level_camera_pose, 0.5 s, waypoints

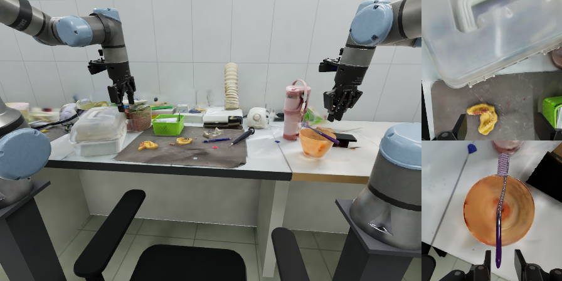R 412 214 691, -4 99 12, 95 -1 32, 31. L -322 214 816, 1 99 13, 16 -13 98, 77. Camera 377, 0 40 92, 100 0 0
R603554423496599512595499532031 L420553454501599513516487598077

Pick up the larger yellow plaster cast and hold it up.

R603554423496599511594500533030 L438582450500600500466500594078
